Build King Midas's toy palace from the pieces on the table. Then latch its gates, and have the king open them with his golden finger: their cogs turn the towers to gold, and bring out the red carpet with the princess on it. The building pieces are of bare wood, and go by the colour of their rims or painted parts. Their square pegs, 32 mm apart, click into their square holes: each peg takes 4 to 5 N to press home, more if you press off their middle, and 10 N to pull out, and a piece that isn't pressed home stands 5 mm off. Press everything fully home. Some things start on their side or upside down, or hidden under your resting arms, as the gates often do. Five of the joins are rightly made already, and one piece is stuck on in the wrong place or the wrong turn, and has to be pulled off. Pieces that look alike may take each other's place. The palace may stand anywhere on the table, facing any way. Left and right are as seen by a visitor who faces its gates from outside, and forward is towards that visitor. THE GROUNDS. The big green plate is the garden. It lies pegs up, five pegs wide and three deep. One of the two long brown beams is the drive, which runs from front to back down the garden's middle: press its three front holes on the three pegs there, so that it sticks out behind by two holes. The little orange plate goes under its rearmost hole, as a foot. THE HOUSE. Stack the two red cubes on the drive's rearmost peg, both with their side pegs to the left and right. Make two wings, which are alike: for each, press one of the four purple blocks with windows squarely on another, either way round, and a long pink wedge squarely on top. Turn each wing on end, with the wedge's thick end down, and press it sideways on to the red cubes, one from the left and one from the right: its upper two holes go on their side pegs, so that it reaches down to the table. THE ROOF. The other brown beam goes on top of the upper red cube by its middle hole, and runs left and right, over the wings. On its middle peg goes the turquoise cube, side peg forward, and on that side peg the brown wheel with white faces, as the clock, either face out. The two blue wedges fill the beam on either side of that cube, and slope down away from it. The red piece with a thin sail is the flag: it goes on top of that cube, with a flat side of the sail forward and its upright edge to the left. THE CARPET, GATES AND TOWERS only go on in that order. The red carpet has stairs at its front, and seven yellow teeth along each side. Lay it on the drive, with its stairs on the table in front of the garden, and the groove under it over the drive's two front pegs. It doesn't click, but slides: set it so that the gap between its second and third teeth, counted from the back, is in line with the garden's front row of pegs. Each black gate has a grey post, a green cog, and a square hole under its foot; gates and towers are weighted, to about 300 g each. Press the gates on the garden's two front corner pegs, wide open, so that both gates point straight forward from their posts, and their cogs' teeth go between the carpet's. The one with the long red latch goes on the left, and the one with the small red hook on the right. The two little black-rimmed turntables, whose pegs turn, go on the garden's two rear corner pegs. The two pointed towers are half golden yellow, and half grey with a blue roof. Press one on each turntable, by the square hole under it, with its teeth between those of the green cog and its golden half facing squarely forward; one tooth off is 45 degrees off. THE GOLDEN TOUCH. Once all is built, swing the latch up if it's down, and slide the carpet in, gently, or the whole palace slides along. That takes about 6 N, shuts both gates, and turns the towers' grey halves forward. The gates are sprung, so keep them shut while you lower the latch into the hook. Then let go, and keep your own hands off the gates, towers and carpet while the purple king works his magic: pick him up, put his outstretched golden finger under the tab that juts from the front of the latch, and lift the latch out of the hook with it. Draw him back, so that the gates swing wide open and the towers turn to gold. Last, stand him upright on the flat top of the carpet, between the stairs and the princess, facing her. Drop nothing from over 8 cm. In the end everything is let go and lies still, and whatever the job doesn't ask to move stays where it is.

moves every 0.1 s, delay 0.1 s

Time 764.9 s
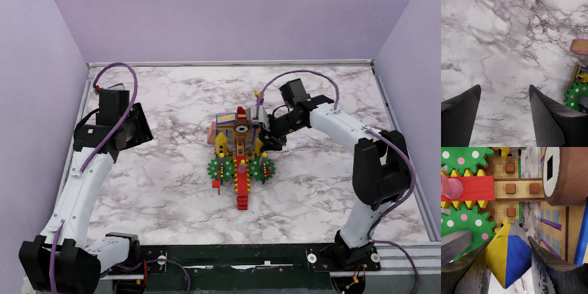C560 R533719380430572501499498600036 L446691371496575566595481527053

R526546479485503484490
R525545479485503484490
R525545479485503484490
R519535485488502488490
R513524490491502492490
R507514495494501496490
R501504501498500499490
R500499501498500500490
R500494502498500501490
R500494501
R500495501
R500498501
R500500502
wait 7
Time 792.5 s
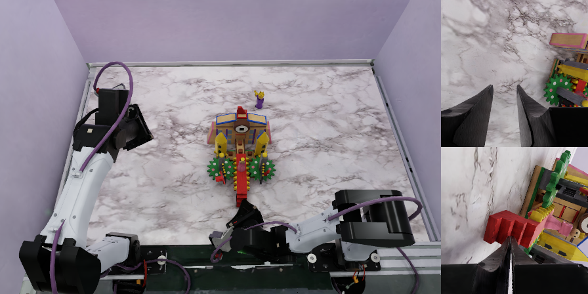C560 R519733337456551574470414542000 L452690370507575565591468526026

R498496514500502503500
R498496515501502503500
R499495516501502504500
R498495515501502504500
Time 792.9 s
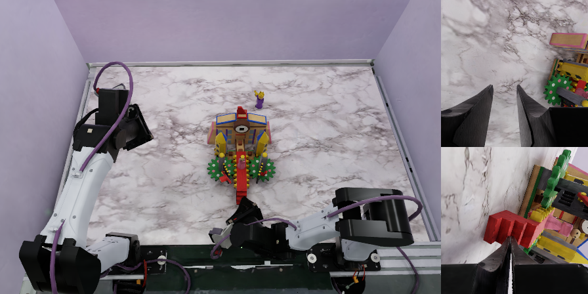C560 R519733340457552574470414542000 L452690370507575565591468526026

R498495515501502504500
R498494515501502504500
R498494515502502504500
R498494515502502504500
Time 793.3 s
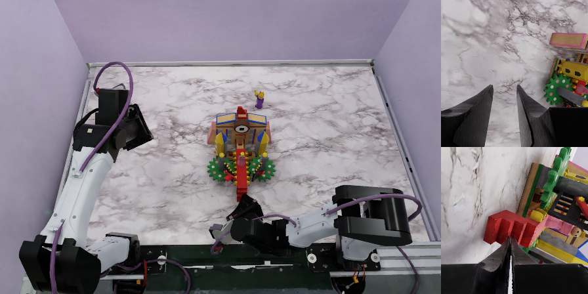C560 R519733342457552574470414542000 L452690370507575565591468526026

R498493516502502504500
R498493516502502504500
R498493516502502504500
R498492516502502504500
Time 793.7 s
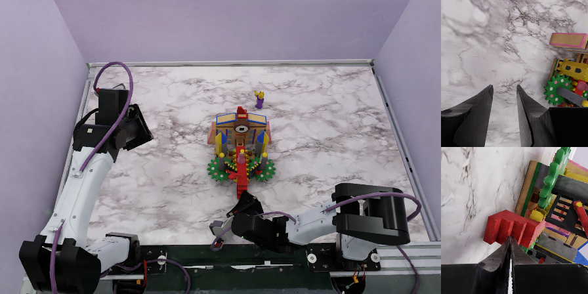C560 R520733344457551574470414542000 L452690370507575565591468526026

R497492516502503504500
R497492516502503504500
R497491517502503505500
R497491518503503505500
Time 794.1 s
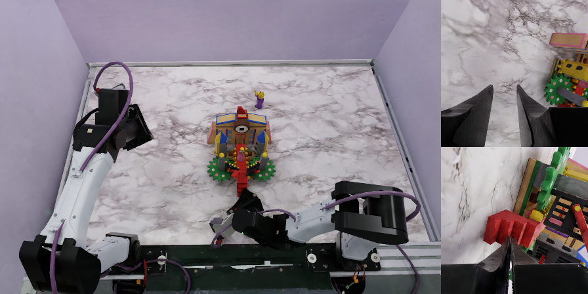C560 R520733346458552575470414542000 L452690370507575565591468526026

R498491519503503505500
R498490518503503505500
R498490518503503505500
R498490519503503505500
